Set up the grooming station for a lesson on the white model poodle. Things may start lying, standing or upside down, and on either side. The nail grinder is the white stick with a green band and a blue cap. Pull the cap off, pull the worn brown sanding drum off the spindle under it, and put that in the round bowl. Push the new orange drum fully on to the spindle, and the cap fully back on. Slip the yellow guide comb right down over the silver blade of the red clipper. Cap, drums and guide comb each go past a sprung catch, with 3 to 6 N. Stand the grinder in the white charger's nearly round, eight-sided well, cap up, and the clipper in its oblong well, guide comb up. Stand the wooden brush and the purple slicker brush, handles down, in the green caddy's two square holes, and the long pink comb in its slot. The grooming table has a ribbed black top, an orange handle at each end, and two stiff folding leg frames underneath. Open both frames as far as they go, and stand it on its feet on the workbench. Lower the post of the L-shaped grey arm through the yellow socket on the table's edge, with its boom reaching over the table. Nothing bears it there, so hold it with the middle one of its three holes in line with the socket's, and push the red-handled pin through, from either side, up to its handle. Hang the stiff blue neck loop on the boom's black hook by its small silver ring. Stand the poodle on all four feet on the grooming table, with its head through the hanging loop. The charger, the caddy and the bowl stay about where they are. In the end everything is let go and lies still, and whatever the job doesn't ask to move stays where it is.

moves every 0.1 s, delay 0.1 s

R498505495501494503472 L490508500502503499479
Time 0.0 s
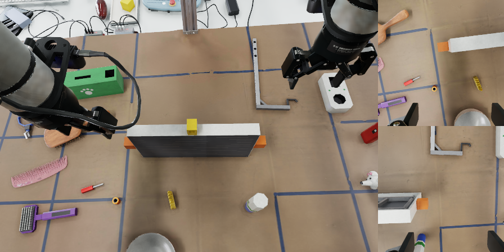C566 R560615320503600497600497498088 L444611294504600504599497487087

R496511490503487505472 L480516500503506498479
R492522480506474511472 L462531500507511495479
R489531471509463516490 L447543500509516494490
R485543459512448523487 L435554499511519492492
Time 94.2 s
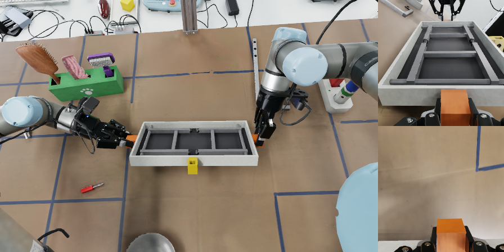C566 R543682314484583447499446416034 L445681316592532478498446416034

R499536507547500500490 L500537506546500500490
R500532506539500500490 L500534505539500500490
R500528505533500500490 L500530504533500500490
R500522504524500500490 L500524503524500500490
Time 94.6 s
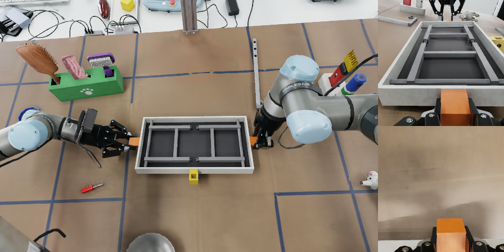C566 R543691316484597483499482402034 L445689317592538491498482402034

R499517502516500500490 L500519503516500500490
R500513501509500500490 L500516502509500500490
R499510501505500500490 L500513501505500500490
R499508501 L500510501
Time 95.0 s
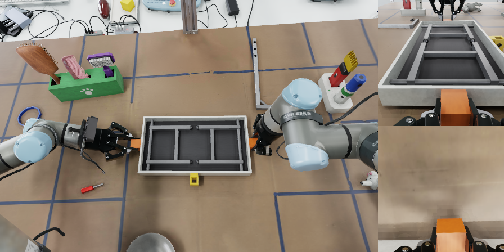C566 R543696316484599499499498400034 L445694317592539498498499400034

R499507500 L500509500
R500505500 L500507500
R500504500 L500505500
R500503500 L500504500
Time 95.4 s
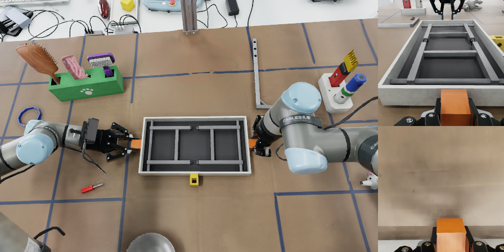C566 R543697317484599500499500400034 L445695318592539498498500400034

R500502500 L500503500
R500502500 L500503500
L500503500
L500503500
L500502500
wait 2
R500501500500500500524 L500502500500500499524
R500501500500500500524 L500502500500500499524
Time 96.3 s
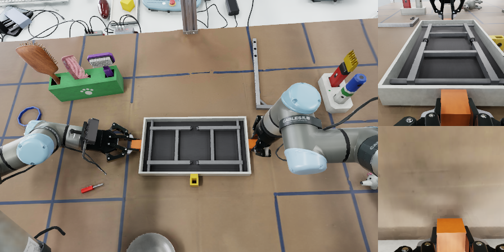C566 R543697317484599500499500400034 L445696318592539498498500400034

R502488500500500500524 L487496500500500499524
R504475500500500500524 L475491501499500500524
R503464499499495500490 L465487501499500500521
R502455500499489500476 L458484502
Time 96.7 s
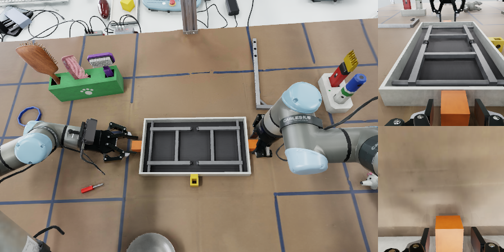C566 R544694316484599500499500400058 L442695317592538498498500400057

R492463496498472500472 L466486501
R482473493496456500473 L476490501
R471483489495438500487 L486494501
R463490487494425500500 L492497501
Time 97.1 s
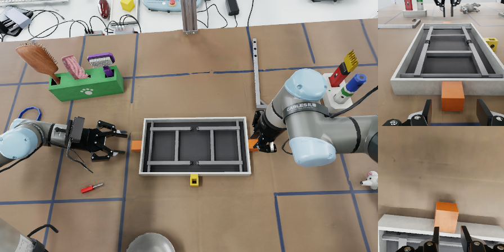C566 R542686315484599495519498402030 L435692318592538498498499400057

R457495485492415500500 L496499501
R455497485492410500500 L497500501
R453497484491407500500
R453497484491406500500
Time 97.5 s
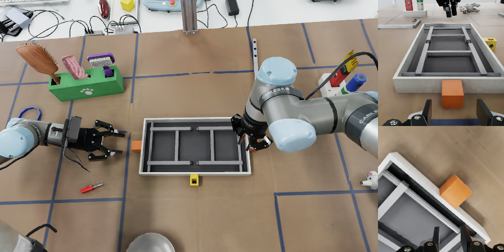C566 R532684312493598481576493435030 L434691318592539498498499400057

R452497484491406500500
R452498485491406500500
R452498485491406500500
R452498486491406500500
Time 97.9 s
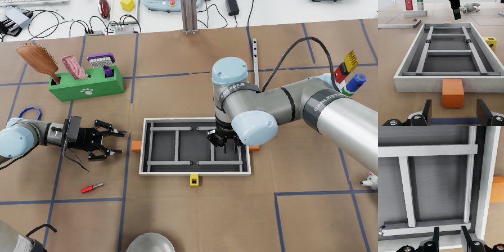C566 R521684308511596476599491508030 L433691318592539498498500400057

R452498486491406499500
R452498487491407499500
R456498488492415499500
R460498490493423499500
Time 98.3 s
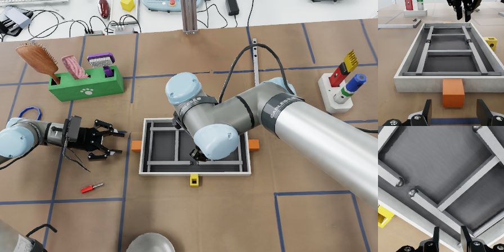C566 R509683304527595484565494576030 L434691318592539498498500400057

R468498493494439499500
R475499495496452499500
R484500497497469499500
R490501498498481500500
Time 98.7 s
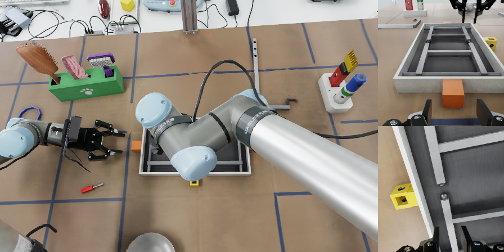C566 R501682302533594497515498599030 L434691318592539498498500400057

R495501499499490500500
R498502499499495500500
hold
hold
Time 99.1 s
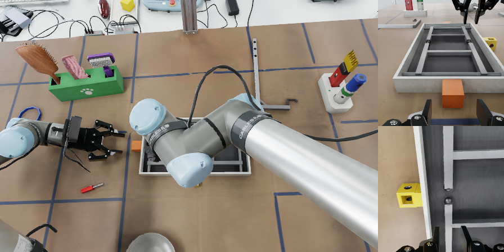C566 R499682302534594499503500600030 L434692318592539498498499400057

hold
hold
hold
hold
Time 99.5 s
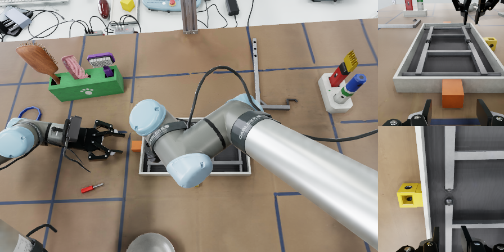C566 R499683301534594499502500600030 L434692318592539498498499400057

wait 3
R504510501
R508520501501500500500
R511529502
R512535502
R512534501
R512533501
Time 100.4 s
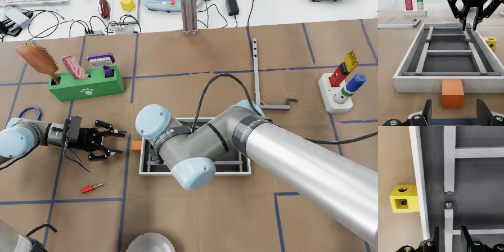C566 R501689302534594500502499600030 L434692318592539498498499400057

R509524500
R506516500
R503508500500500500470
R502503500500500500470
